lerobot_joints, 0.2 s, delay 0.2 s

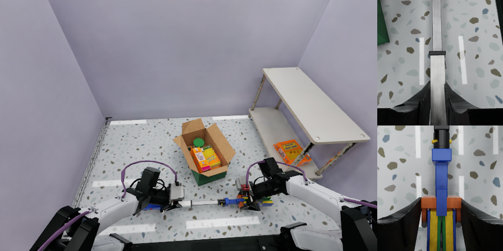R joints 11 70 29 -37 -48 -74, 167 -170 47, 0 76 -65, 100 -1 -2, 52. L joints -27 75 23 -2 50 47, 171 92 48, -1 -86 -52, -100 2 0, 19. Camera -89 68 812, 68 -4 -73, -6 -100 0
{"right_j1.pos": 10.6, "right_j2.pos": 70.5, "right_j3.pos": 29.3, "right_j4.pos": -37.3, "right_j5.pos": -48.4, "right_j6.pos": -74.0, "right_grip.pos": 60, "left_j1.pos": -26.8, "left_j2.pos": 74.9, "left_j3.pos": 23.1, "left_j4.pos": -2.3, "left_j5.pos": 50.1, "left_j6.pos": 47.2, "left_grip.pos": 22}

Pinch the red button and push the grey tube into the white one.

{"right_j1.pos": 11.1, "right_j2.pos": 70.0, "right_j3.pos": 29.4, "right_j4.pos": -37.2, "right_j5.pos": -46.9, "right_j6.pos": -73.4, "right_grip.pos": 12, "left_j1.pos": -25.9, "left_j2.pos": 73.2, "left_j3.pos": 22.4, "left_j4.pos": -4.4, "left_j5.pos": 50.0, "left_j6.pos": 47.9, "left_grip.pos": 0}
